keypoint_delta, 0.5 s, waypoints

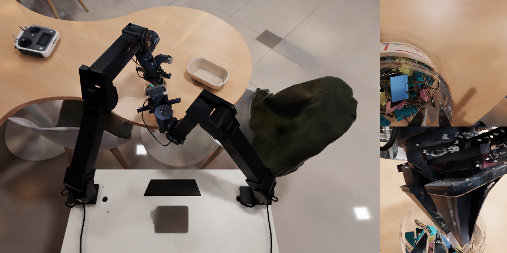R -123 749 584, -30 4 95, 95 1 30, 6. L -106 758 613, 30 94 -14, 79 -33 -52, 11. Camera 826, 2 87 49, 100 -3 0

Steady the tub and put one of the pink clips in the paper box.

R502505500495507498504506500 L502514497507496497501500501
